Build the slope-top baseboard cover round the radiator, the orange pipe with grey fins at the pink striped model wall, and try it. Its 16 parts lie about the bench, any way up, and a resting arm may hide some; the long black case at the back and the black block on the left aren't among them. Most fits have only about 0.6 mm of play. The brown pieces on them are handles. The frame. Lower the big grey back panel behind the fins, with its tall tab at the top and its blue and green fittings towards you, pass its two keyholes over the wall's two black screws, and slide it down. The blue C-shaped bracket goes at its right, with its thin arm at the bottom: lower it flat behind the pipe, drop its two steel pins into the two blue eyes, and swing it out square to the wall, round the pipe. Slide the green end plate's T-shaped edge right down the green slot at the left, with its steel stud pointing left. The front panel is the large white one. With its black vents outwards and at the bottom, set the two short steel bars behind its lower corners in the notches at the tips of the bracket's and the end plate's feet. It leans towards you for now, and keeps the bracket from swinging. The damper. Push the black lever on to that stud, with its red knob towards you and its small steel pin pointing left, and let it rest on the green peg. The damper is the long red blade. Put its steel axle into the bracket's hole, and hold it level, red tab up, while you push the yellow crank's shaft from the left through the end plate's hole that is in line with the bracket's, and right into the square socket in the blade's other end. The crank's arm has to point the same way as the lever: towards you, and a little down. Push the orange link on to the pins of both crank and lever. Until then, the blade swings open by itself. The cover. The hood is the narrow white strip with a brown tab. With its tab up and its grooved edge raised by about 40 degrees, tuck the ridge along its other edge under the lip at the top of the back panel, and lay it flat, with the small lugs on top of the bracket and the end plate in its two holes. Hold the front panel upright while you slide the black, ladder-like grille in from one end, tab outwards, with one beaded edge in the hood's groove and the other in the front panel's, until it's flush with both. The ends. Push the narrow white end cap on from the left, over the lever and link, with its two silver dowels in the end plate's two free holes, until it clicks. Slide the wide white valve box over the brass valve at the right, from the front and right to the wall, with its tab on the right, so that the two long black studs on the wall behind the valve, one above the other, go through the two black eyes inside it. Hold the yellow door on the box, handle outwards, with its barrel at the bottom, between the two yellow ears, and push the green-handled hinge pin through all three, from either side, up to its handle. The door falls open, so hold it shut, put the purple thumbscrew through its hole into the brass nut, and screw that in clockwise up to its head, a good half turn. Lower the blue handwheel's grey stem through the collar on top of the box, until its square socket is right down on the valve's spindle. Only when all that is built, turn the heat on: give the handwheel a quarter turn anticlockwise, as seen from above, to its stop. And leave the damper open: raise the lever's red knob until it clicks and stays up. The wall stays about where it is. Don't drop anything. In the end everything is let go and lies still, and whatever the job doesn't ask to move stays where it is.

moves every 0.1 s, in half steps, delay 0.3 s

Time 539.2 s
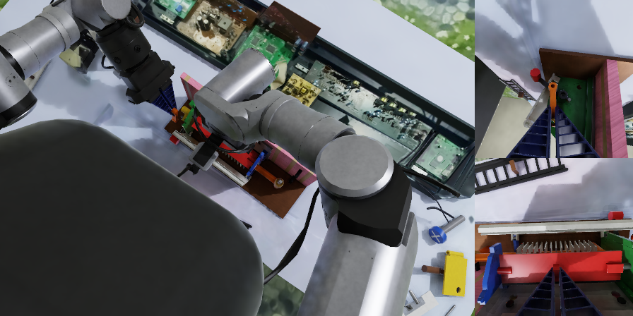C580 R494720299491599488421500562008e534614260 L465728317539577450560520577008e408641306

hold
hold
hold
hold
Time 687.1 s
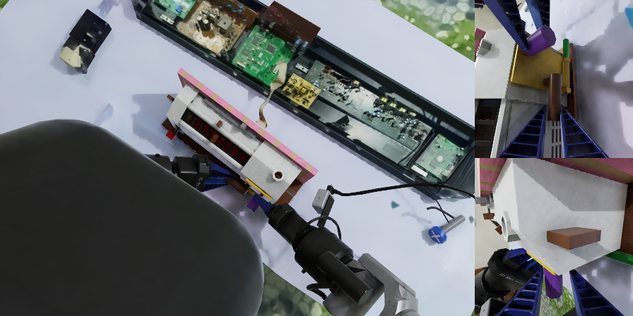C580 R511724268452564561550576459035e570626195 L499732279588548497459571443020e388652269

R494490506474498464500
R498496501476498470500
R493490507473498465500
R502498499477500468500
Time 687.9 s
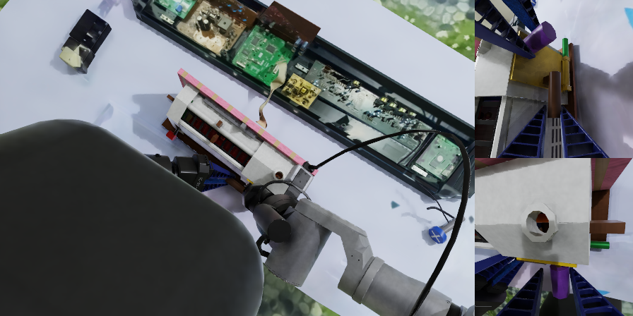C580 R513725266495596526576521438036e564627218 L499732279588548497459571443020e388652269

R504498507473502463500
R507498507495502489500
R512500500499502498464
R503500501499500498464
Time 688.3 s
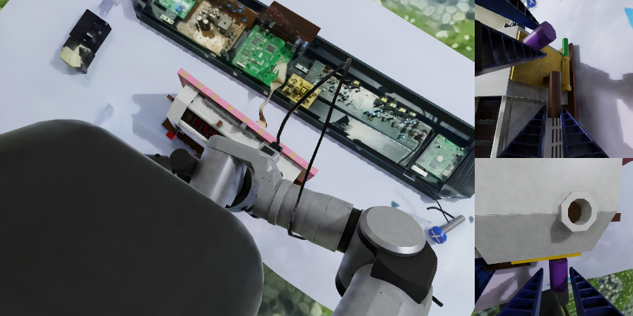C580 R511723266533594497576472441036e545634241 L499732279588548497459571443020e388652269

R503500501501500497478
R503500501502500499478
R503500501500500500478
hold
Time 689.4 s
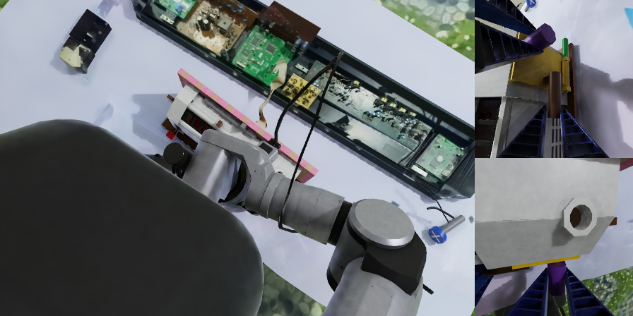C580 R512723266531595499576475440022e546633240 L499732279588548497459571443020e388652269

R499500503525500531490
R499498503524500530490
R499498503524500530490
R499498503524500530490
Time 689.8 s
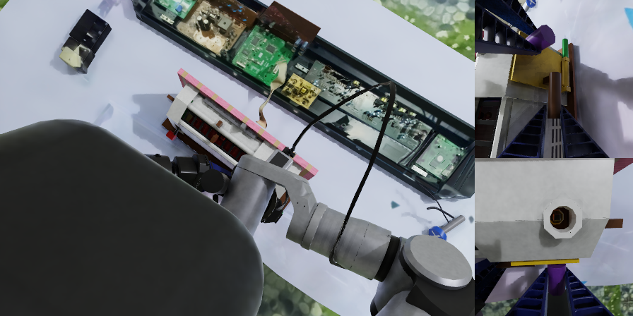C580 R512724267508598516579503438022e559630227 L499732279588548497459571443020e388652269

R499498503524502530490
R499498503524502530490e523490414
R499498503524500530490e514490419
R501498502524502530490
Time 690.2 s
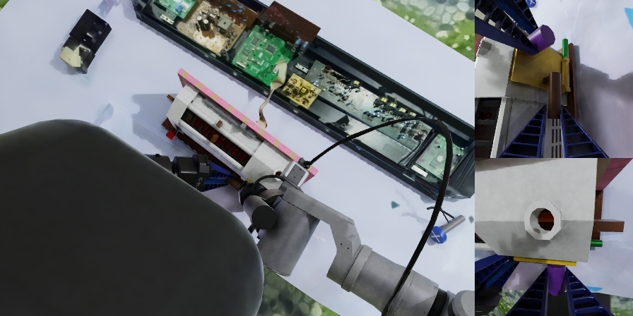C580 R511723267487594533575531441022e568627210 L499732279588548497459571443020e388652269

R501498502524502530490
R501498502524500530490
R501500502524500530490
R501500502524502530490
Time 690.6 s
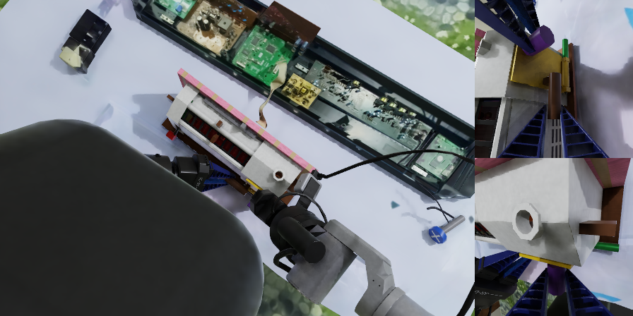C580 R511723268467581549565557449022e571625197 L499732279588548497459571443020e388652269

R503498501524500530490
R501500502523500528490
R501500502523500528490
R501500502524500530490
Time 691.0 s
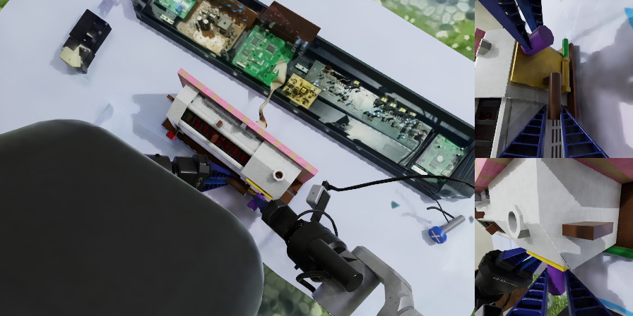C580 R510722268451561562549578461022e571625195 L499732279588548497459571443020e388652269

R501500502524500530490
R501498502522500531490
R503500501514500517490
hold
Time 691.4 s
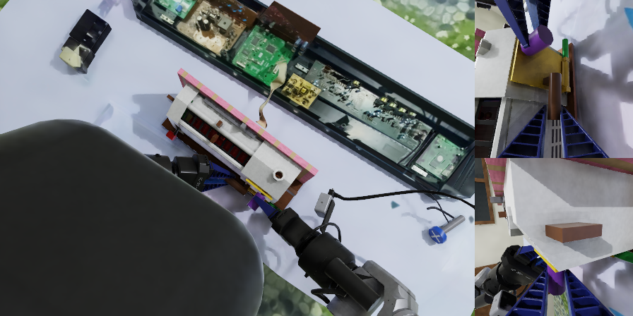C580 R510722268440538571530592476022e566632198 L499732279588548497459571443020e388652269

hold
hold
hold
R501500502500500500514
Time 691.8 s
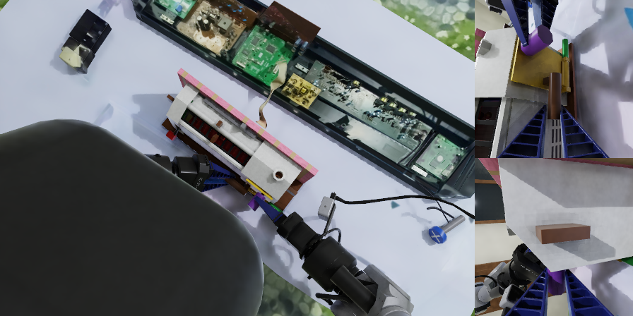C580 R510722268437529572523596482022e561638200 L499732279588548497459571443020e388652269

R501500502500500500514
R500500500500500500511
hold
hold
hold
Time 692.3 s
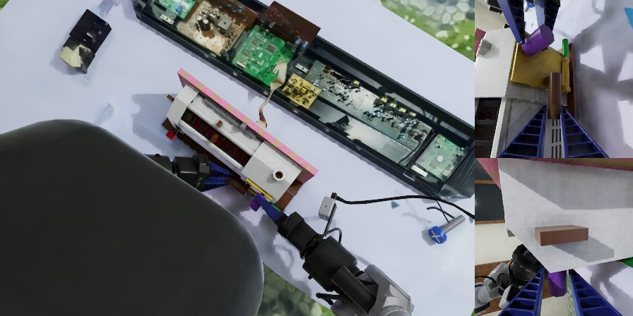C580 R511722268438529573523596482034e563636199 L499732279588548497459571443020e388652269

hold
R497502499477500472500
R498506501461500451500
R493488500467498460500e554422477
R494490499467498460500e531450478
R493488500475498469500
R489490502475498469500
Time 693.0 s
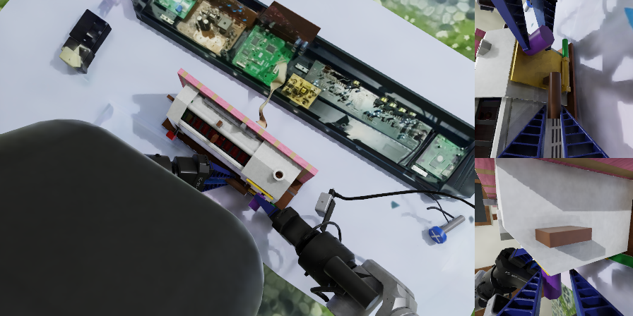C580 R512724268448555565544583465035e569628197 L499732279588548497459571443020e388652269

R495496496476500470500
R491492504475500466500e487524516
R496496501478500469500e485528521
R489494502473498465500
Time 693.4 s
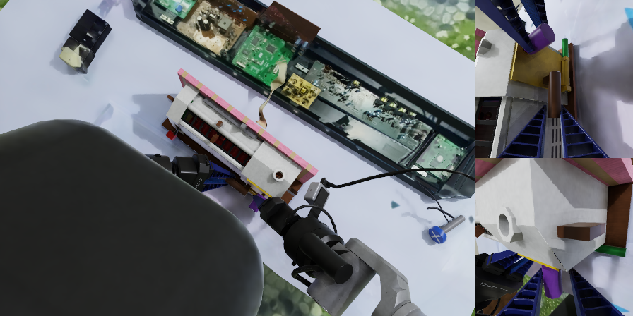C580 R512724268464578551562561450035e571624197 L499732279588548497459571443020e388652269

R500496500476498470500
R493490507470498462500
R505500497455500441500
R493494504449496433500
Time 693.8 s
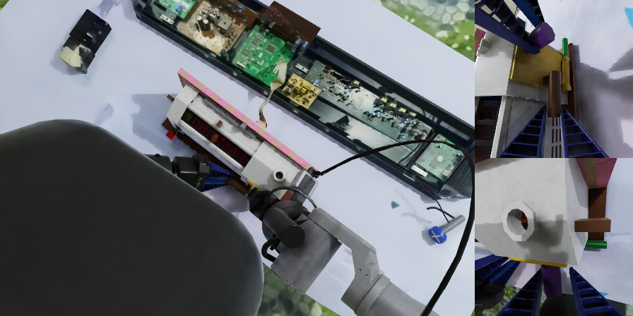C580 R511724267485593535574534442035e565630209 L499732279588548497459571443020e388652269

R505496504450496430500e348532651
R508498505472498461500e406516575
R507500503492502488500
R512500500499502496464
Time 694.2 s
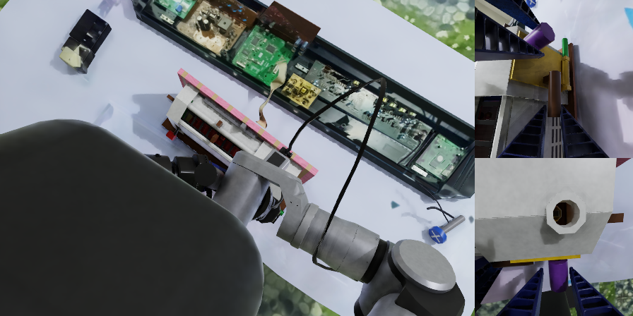C580 R511724266529596500577476441035e550636232 L499732279588548497459571443020e388652269

R501498502502500499464
R501500502500500500477
R501500502500500500477
R503500501500500500477
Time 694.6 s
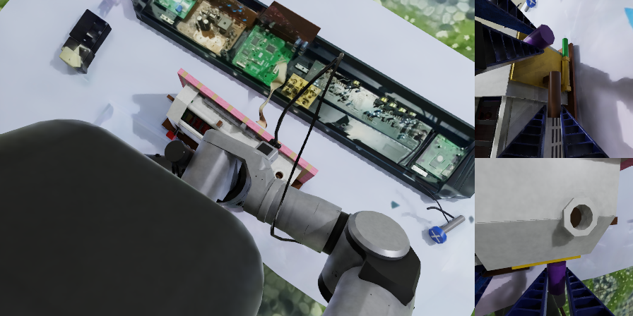C580 R512724266534594496575471441023e541638239 L499732279588548497459571443020e388652269

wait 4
R501500502510500512490
R499500503521500525490
R498498501524500530490
R498500501524500530490
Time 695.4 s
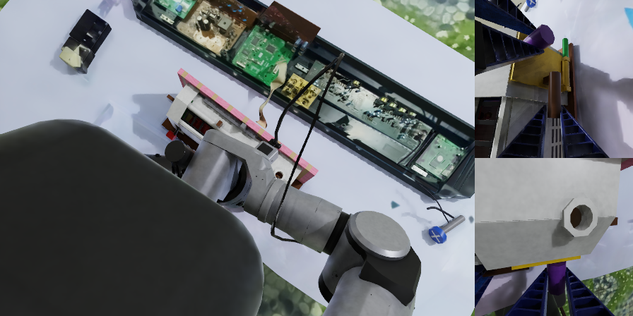C580 R512724266530595499576475440023e545637236 L499732279588548497459571443020e388652269

R498500501524500530490
R498500501524500530490
R498498501524500530490
R498498501524502530490
